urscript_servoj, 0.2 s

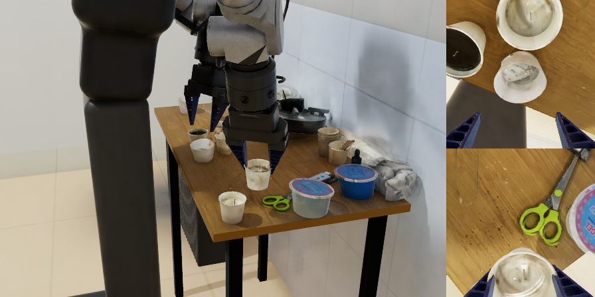R joints -29 -106 69 -140 -52 29 -81, 193 -293 99, 20 28 -94, 82 -57 1, 51. L joints -56 29 -68 -122 64 94 -38, 149 -3 92, -15 -8 -98, 49 -87 0, 71. Camera -120 -1130 512, 25 89 -39, 96 -28 0
servoj([-0.5090, -1.8579, 1.2098, -2.4475, -0.9038, 0.5047, -1.4162]) # right
rq_move(128) # right
servoj([-0.9824, 0.5065, -1.1794, -2.1281, 1.1126, 1.6382, -0.6661]) # left
rq_move(81) # left

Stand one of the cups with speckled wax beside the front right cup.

servoj([-0.4833, -1.7776, 1.2277, -2.3917, -0.8236, 0.5130, -1.3799]) # right
rq_move(145) # right
servoj([-0.9557, 0.5015, -1.2190, -2.0777, 1.0623, 1.5939, -0.6308]) # left
rq_move(80) # left
